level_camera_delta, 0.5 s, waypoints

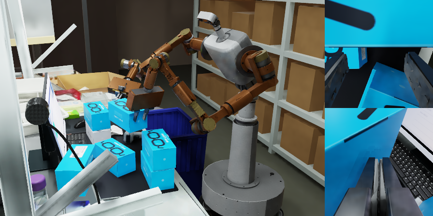R -230 551 1587, -31 47 -83, -95 -17 26, 0. L -102 557 1397, -25 94 23, 80 7 60, 40. Camera 1279, 0 34 94, 100 0 0

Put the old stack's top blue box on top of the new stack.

R521487514499500500501 L510486513501505500500
